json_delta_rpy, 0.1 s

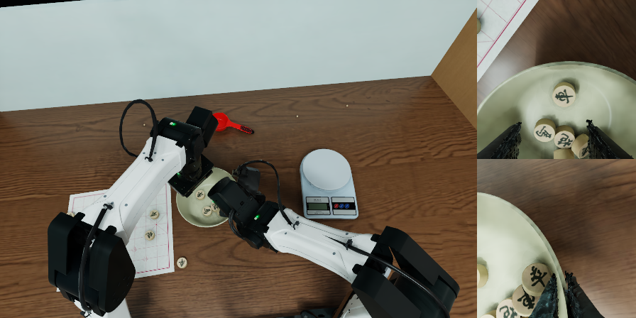R 322 -28 101, 66 9 -74, -14 -96 -24, 7. L 348 88 141, 11 10 -99, 68 -73 0, 37. Camera 23 -15 813, 50 -3 -87, -10 -99 -2

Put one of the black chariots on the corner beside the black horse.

{"right": {"grip": 0.00}, "left": {"position": {"x": -0.1, "y": -1.1, "z": -1.4}, "rotation": {"roll": 0.1, "pitch": 0.0, "yaw": 0.1}, "grip": 0.41}}
